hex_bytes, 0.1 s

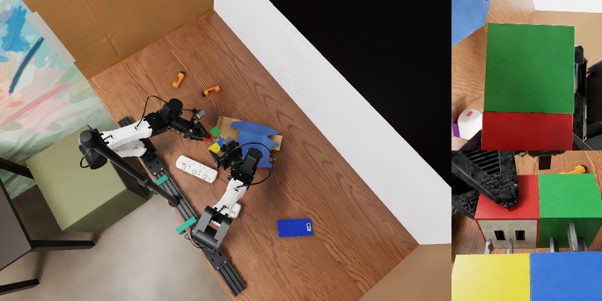R -15 1149 382, -64 30 71, 76 13 63, 72. L -67 1135 422, 89 26 -38, 25 -97 -9, 36. Camera 1349, 1 95 31, 100 -1 0

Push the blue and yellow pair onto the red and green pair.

80480080C8037F57FBABA800800800800800800FFF
